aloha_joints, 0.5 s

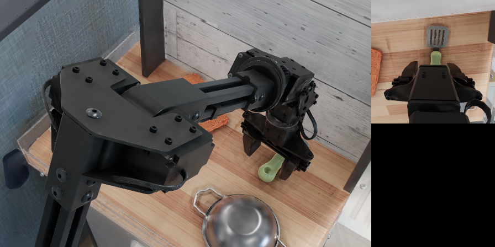R joints -5 28 7 1 54 -3, 365 -36 33, -3 -1 -100, -7 -100 2, 50. Camera 25 -153 627, 44 33 -83, 60 -80 0
[-0.092, 0.491, 0.120, 0.025, 0.944, -0.044, 0.89]

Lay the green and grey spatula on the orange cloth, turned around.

[-0.108, 0.463, 0.134, 0.036, 0.932, -0.049, 0.90]
